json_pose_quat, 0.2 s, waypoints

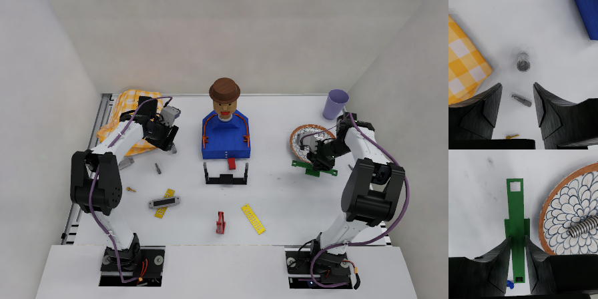R 322 -328 80, 12 48 -87, 96 -27 -2, 20. L 415 239 84, 43 -23 -87, -52 -85 -2, 49. Camera -139 -17 935, 53 2 -85, 1 -100 -2
{"right": {"position": [0.322, -0.328, 0.080], "rotation": [0.159, -0.772, -0.583, -0.197], "gripper": 0.020}, "left": {"position": [0.415, 0.239, 0.084], "rotation": [0.056, 0.931, -0.264, 0.245], "gripper": 0.049}}

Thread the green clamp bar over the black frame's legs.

{"right": {"position": [0.335, -0.319, 0.096], "rotation": [0.146, -0.769, -0.590, -0.201], "gripper": 0.000}, "left": {"position": [0.413, 0.231, 0.091], "rotation": [0.075, 0.924, -0.282, 0.247], "gripper": 0.048}}
